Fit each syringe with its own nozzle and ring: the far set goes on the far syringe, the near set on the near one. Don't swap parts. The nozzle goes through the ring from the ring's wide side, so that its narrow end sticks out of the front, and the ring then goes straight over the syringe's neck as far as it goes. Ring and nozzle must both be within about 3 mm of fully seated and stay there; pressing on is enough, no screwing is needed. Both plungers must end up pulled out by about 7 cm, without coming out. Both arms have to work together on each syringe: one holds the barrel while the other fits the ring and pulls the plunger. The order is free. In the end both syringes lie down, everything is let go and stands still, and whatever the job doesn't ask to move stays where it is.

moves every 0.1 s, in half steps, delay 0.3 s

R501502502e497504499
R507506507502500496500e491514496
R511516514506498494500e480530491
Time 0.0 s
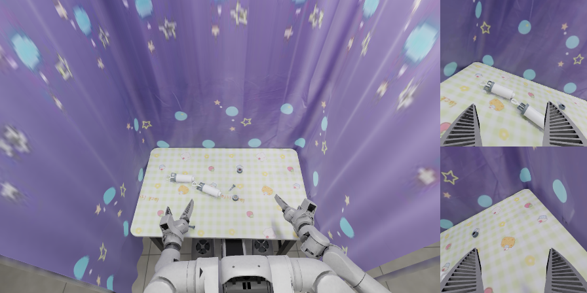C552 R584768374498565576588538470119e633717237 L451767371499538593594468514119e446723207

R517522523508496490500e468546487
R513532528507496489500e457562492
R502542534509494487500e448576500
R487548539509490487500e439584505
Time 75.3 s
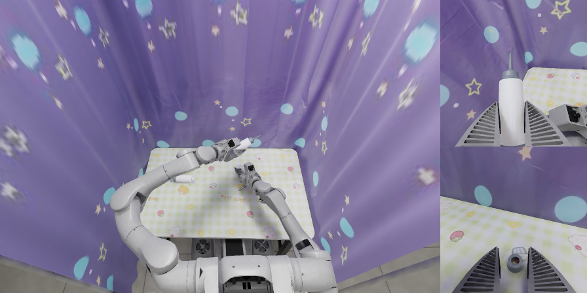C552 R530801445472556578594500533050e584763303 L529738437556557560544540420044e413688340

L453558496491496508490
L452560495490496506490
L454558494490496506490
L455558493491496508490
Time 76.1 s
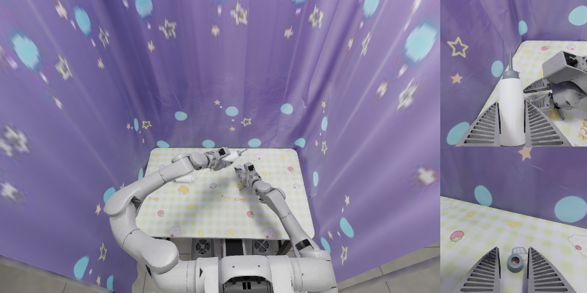C552 R530801445472556578594500533050e584763303 L513761434548570553543534416044e409690336

L458558489492496505490
L458560486492496505490
L459560483492496505490
L462558484492496505490
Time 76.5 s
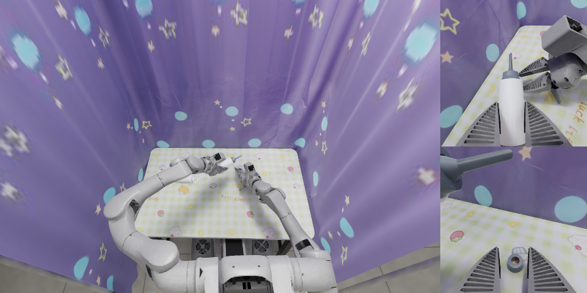C552 R530801445472556578594500533050e584763303 L506773431544575549544530415044e408693335

L463560483493498504490
L465564482493498504490
L465562482493498504490
L474554488
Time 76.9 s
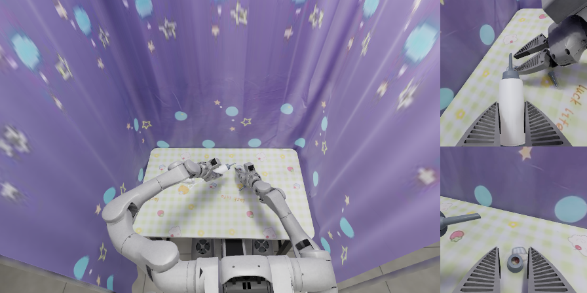C552 R530801445472556578594500533050e584763303 L498784427541579546545526415044e406695333

L480546491498498501490e496524490
L486540492497498499490
L489534490
L492526498
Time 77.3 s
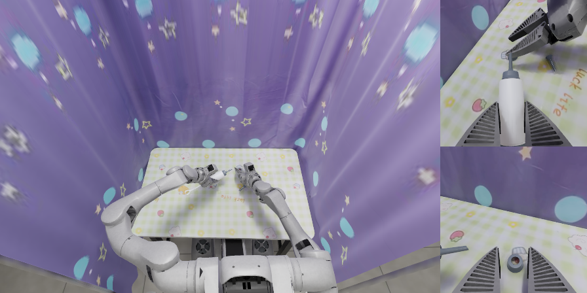C552 R530801445472556578594500533050e584763303 L493795424539581543545524414044e405698331

L494522501
L497520502
L500516500
L498514501
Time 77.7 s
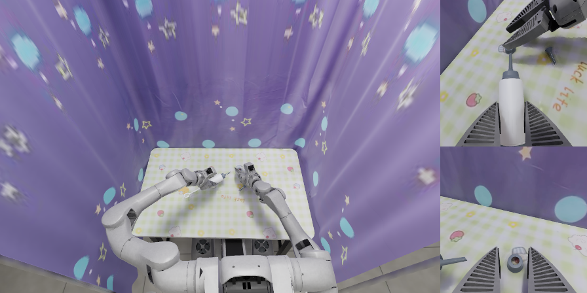C552 R530801445472556578594500533050e584763303 L492801423539582542546523414044e405701330

L498512504
L498512504
L498514504
L498510504
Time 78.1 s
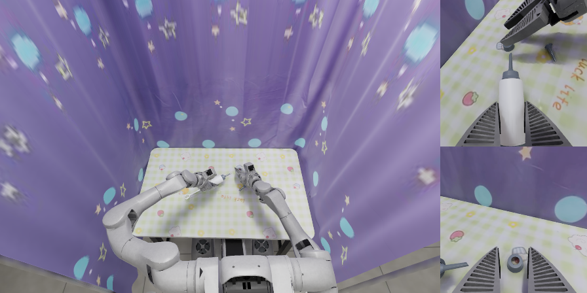C552 R530801445472556578594500533050e584763303 L492804422539582542546522414044e406702330

L498504504
L498500504
L496500505
hold
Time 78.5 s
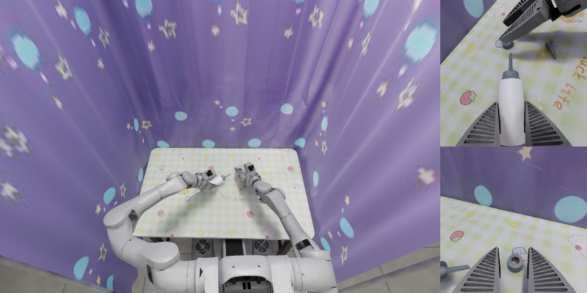C552 R530801445472556578594500533050e584763303 L492805422539582542546522414044e406703330

hold
hold
hold
L500504500498500501509
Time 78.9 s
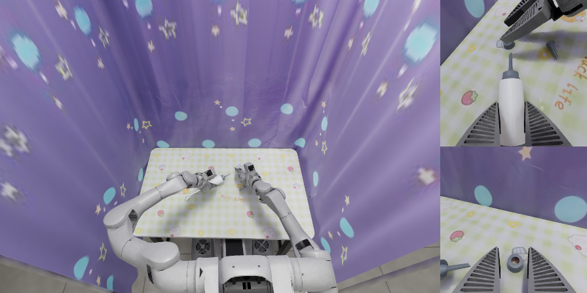C552 R530801445472556578594500533050e584763303 L491805423539582542546523414044e406703330

L500508500
L500508500
L500508500
L502506499
L502506496
L502506496
